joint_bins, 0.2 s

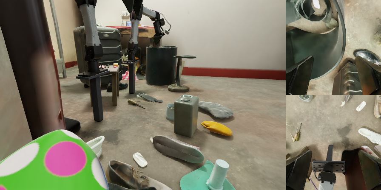R joints -10 84 109 -87 -5 -9, 270 -317 609, 47 1 -88, 1 -100 -1, 87. L joints 63 98 88 -66 10 60, 157 594 455, 26 13 -96, 6 -99 -12, 77. Camera 545 -1024 490, -30 89 -34, 95 32 0

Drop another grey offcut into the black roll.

128 128 128 128 128 128 255 115 117 112 133 121 110 224
